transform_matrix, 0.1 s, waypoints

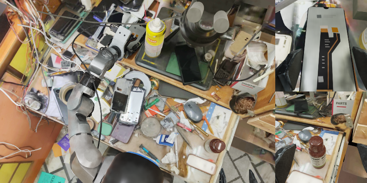R 163 -288 135, 90 35 -26, 35 -93 -5, 82. L 469 231 59, 79 -12 -60, -14 -99 1, 66. Camera 95 25 914, 23 10 -97, 41 -91 0
right matrix: 0.259 0.353 0.899 0.163 0.050 -0.934 0.353 -0.288 0.965 -0.047 -0.260 0.135; gripper: 0.082
left matrix: 0.592 -0.142 0.794 0.469 -0.080 -0.990 -0.117 0.231 0.802 0.005 -0.597 0.059; gripper: 0.066

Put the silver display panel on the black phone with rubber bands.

right matrix: 0.259 0.354 0.899 0.163 0.050 -0.934 0.353 -0.288 0.965 -0.046 -0.259 0.135
left matrix: 0.571 -0.137 0.809 0.476 -0.073 -0.991 -0.117 0.232 0.818 0.008 -0.576 0.072; gripper: 0.048
